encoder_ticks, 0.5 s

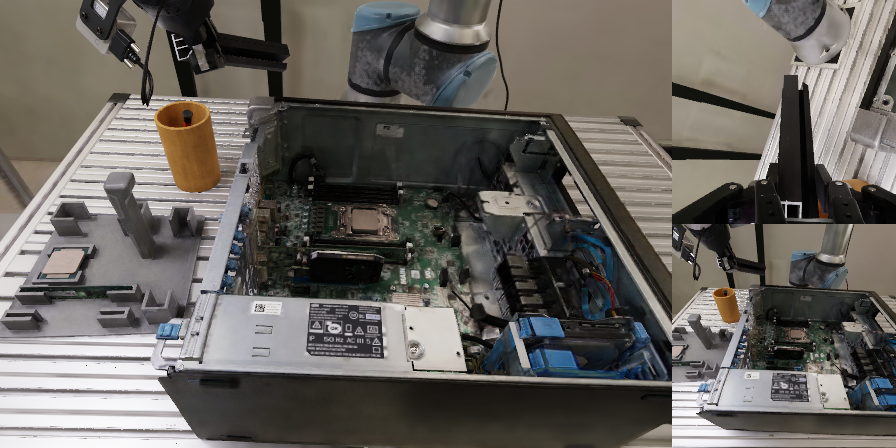R joints 39 -88 104 -71 -120 33, 217 -261 244, -70 5 -71, 70 28 -66, 34. Camera 762 -125 470, -69 6 -72, 3 100 5
2494,1049,3235,1236,678,2420,34

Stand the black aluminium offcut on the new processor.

2599,1042,3143,1372,740,2783,0
